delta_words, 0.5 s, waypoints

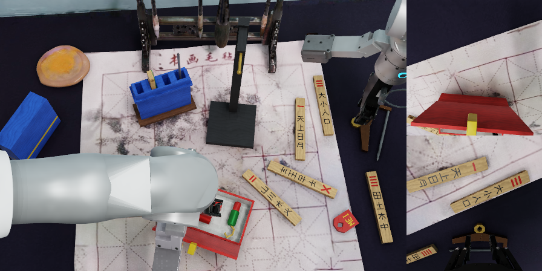R 295 762 395, 0 100 -1, 34 1 94, 28. L -12 731 203, 7 98 19, -98 3 18, 31. Camera 808, 0 91 41, 100 0 0

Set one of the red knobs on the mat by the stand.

R right 0 tipaway 0 open 1 L right 11 down 18 near 12 tipaway 4 cw 6 tipleft 2 close 1
